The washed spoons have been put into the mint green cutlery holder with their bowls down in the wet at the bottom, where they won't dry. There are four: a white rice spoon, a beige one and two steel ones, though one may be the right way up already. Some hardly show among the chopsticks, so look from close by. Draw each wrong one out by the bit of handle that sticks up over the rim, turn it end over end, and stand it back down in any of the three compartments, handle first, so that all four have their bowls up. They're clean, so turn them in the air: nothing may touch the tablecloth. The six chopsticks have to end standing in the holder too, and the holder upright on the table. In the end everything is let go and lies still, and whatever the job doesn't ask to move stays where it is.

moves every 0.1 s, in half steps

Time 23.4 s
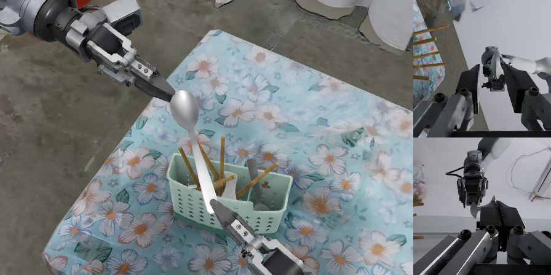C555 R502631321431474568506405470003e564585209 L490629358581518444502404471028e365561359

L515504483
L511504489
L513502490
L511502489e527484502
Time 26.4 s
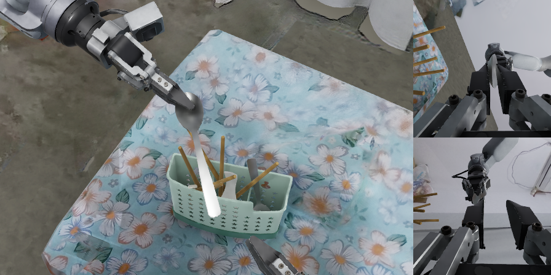C555 R514635311433475570510404475026e563585201 L497629355577522441499407463011e379553360

R514508499481506515508 L546478517532520493490
R505508504479506516505 L546478520532520493490
R498506504478504517507 L546478523534518492490
R499506506476506518505 L547480522534518492490
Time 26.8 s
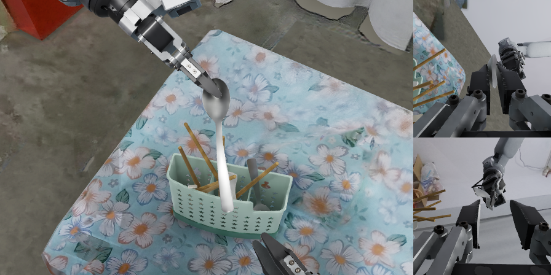C555 R516637312439478576520403489034e562583198 L506626357569533436488418444011e390550359

R501504507478506517507 L546480520532518493490e563478489
R499504506478504517505 L547478519532518493490e561478488
R501504507478504517507 L544480521535520493490
R501504504478506517505 L544480521534520492490
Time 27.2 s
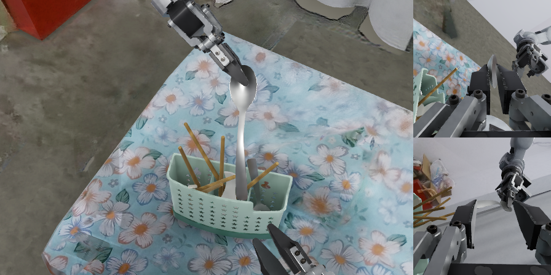C555 R517638314445484582532405503042e562581194 L514622359562545436475434429011e402547357

R499504506479506519508 L549476520533518490490
R499504506479506519506 L546478520532518493490
R498504507478504517508 L546478517532520493490
R499504506478504517505 L547476519532520493490e537508492
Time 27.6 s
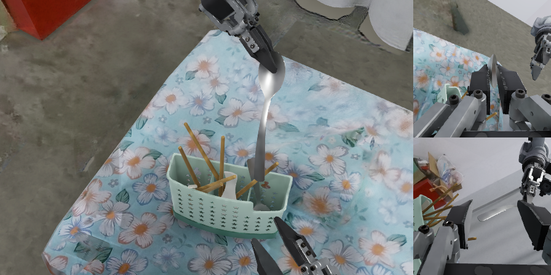C555 R517639315451491586545412516050e561579190 L523619361555557439461453421011e412545354

R501502507478506517507 L547478522532518493490e532512496
R499504506478506517505 L550476519530518490490
R498502504479504519507 L548478516531520491490
R499504506479504519505 L546480517532518493490
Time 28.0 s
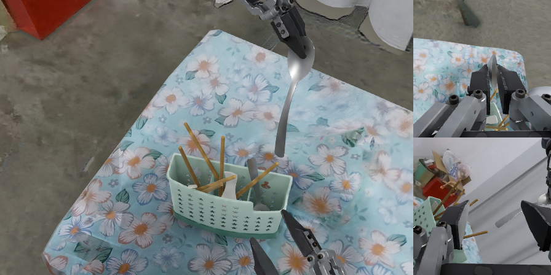C555 R518640316455499589557422527058e559576187 L532615364550567445447474419011e421547351

R501504507479506516507 L543484520532518493490e537508486
R498502507479506516505 L542484518532518493490e534512489
R498502507478504517507 L536502507524514492490
R501504507478504517505 L526526498518512494490
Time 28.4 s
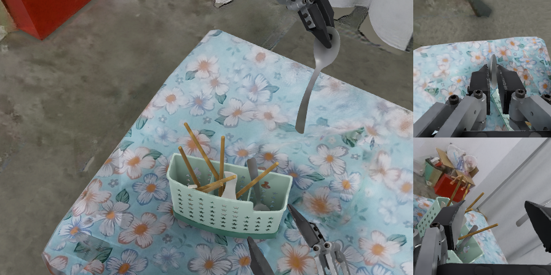C555 R519641318459508591567435536065e558575184 L539615366548575455437493423011e427548349

R502504506481506515508 L505556491509506498490
R499502506484504512506 L495572481503502500490
R498502504486502511500 L487570480e474532522
R502500506487504510505 L487560483e474538525
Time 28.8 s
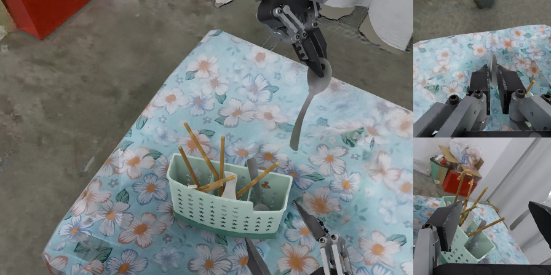C555 R519642319461515591574447541072e557574181 L538627364547577457436496423011e425552351

R501502504489504509500 L494544479
R500502503491502507500 L495540481
R500502503491502507500 L495534486
R502500503494502505500 L495524494
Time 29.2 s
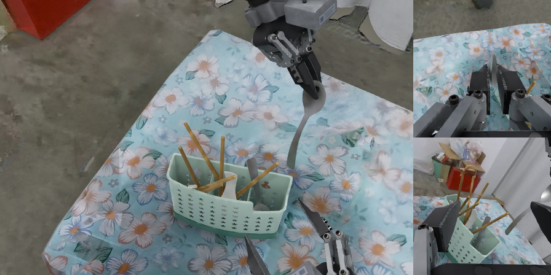C555 R519642319461519590578454543075e557573180 L538634361547576456436496424011e423556353

R501502504489502509500 L496512498e489520509
R503506508480504513500 L497504500e489520509
R502502509479506516508 L502498496
R502500509479506516508 L502500496
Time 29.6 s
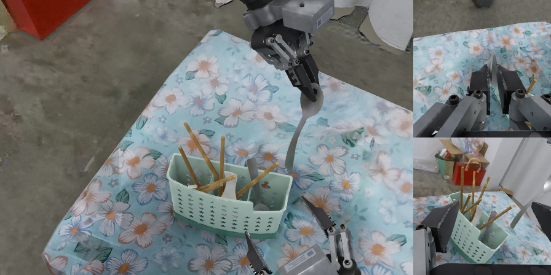C555 R520643321462527589583468545079e556573180 L537635361547576456436496424011e421558354

R502504506478506517510
R503500508479506516506
R502502509479504516508
R502502509479504516505 Le494516505
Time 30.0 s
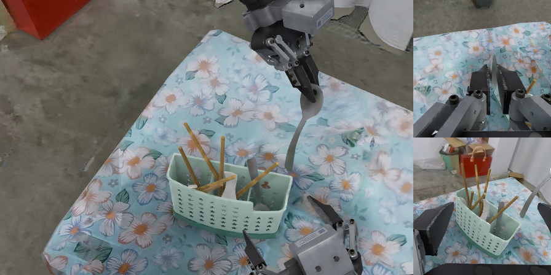C555 R520644322462536585588486545089e556573180 L537636361547577456436496424011e421558355

R503502510479506516507 Le492518506
R503502510478506517505
R501502507487502510500e501510504
R501500504e500510500
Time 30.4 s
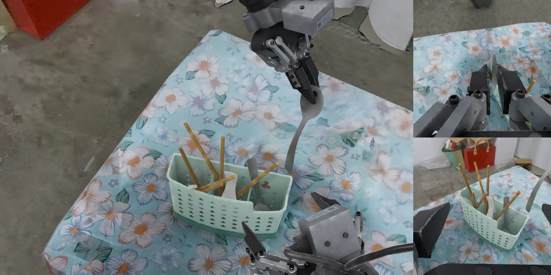C555 R520644323461542582590499543095e557573181 L537636361547576456436495424011e421560355

R502504499
hold
R500504497
R500506497
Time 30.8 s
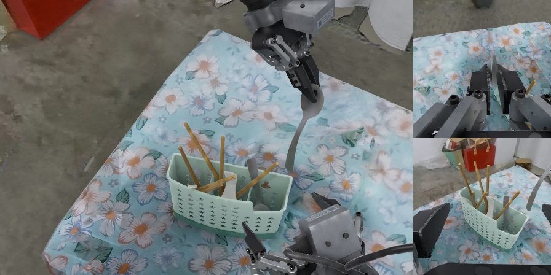C555 R520644323461542582590499543095e557574181 L537635361547576456436496424011e420560355

R502504499
hold
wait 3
L497520492503504500490
L493540488504508502490
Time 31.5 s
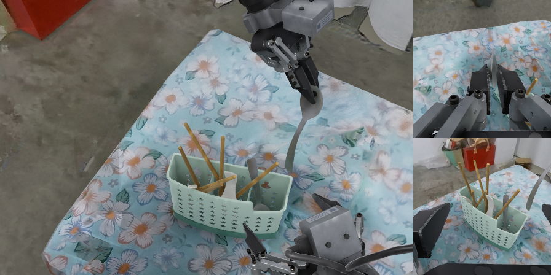C555 R521644323461542582590499543095e557574181 L537637361547577456435497424011e420561355

L488562479501506502490
L489572476
L489548483e487536510
L489548483e485540509
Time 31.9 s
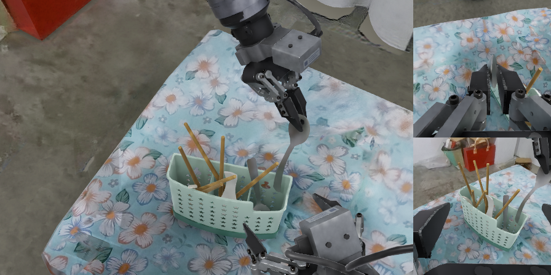C555 R521644323461542582590499543095e557574181 L535649358545578456434497425011e419567357

L493552481
L490558477
L488556479
L491552485
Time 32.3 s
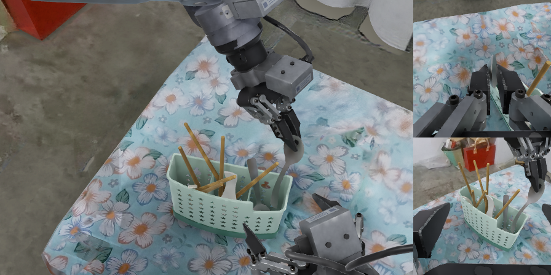C555 R521644323461542582590499543095e557574181 L533659355546577456434497425011e417573358

L487554483e488542504
L492538486e490536503
L499526486
L500522490
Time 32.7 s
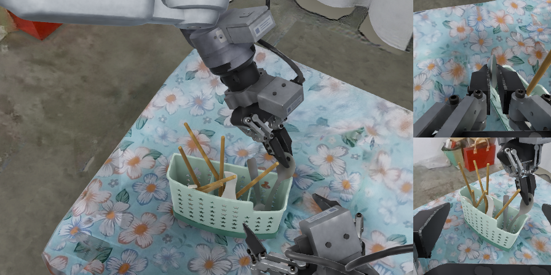C555 R521644323461542582590499543095e557574181 L532667354546577456434496425011e416579358

L497522490
L497518492
L497516492
L497516492e493520501
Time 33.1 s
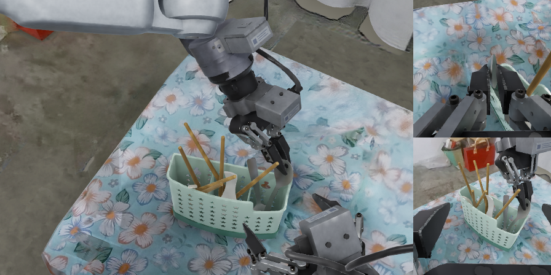C555 R521644323461542582590499543095e557574181 L531671353545577456433497425011e416581358

L497516492e493522501
L498514491
L499508493
L502502496
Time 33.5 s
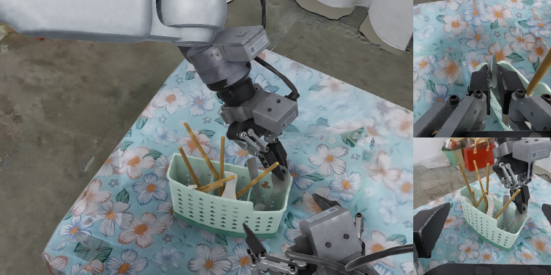C555 R521644323461542582590499543095e557574181 L531673352545577456433496425011e415583358

hold
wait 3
L500500497500500500514
L500500497500500500510
L500500497500500500508
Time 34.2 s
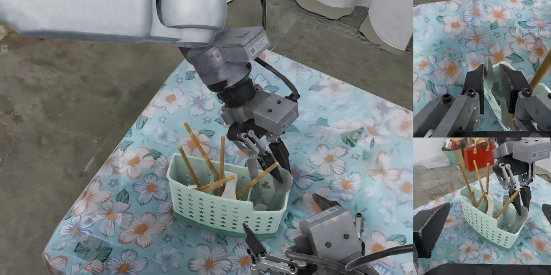C555 R521644323461542582590499543095e557574181 L531673352545577456433496426020e415583358

hold
hold
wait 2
L492486509
L484474515
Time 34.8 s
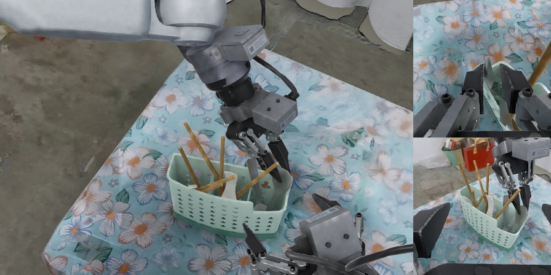C555 R521644323461542582590499543095e557574181 L530672352545577456433496425020e413582359

L473446531
L467426536
L461410541502498499505
L454410535500496497505e433468514
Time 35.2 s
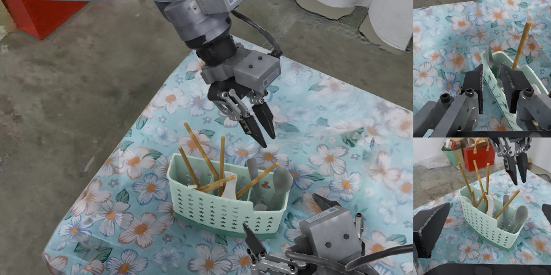C555 R521644323461542582590499543095e557574181 L522657360546578457435497424022e404574361

L439420516498488494523e393478515
L427428501495478491521
L424446480495480491540
L434458470497482492529
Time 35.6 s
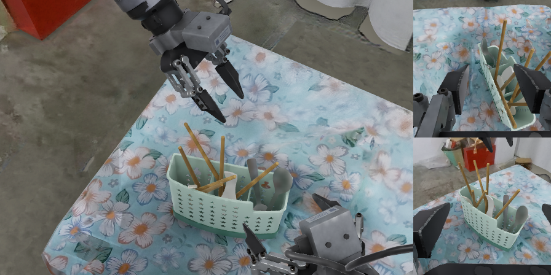C555 R521644323461542582590499543095e557574181 L508644363557574464447499415058e380571362

L444466470497484492519
L463476478498490494505
L470480480499492496526
L469480486499492496526
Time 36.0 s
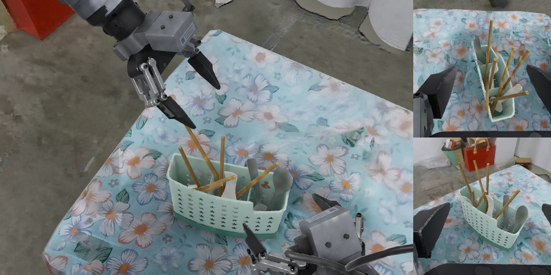C555 R521644323461542582590499543095e557574181 L500639360563571468455499411083e366570360

L470480490499492496518e449510486
L477484490498492497505e460510488
L483490491498494497500
L485494494
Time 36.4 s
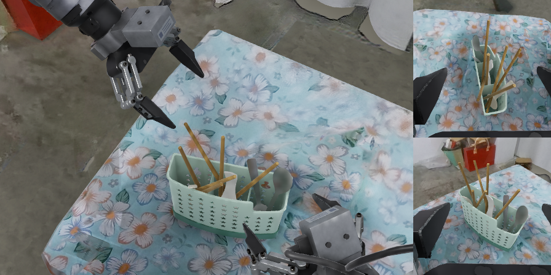C555 R521644323461542582590499543095e557574181 L495636359566570471460499408094e358571357

L486494495499496498500
L486492495
L486490495500496497500
L489490496500496497500
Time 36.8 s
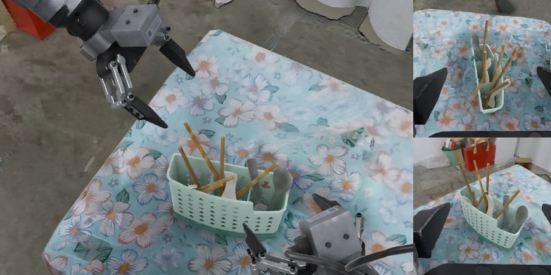C555 R521644323461542582590499543095e557574181 L492635359567569473463500407094e354571356

L493494498
hold
hold
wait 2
L510506503498498507493
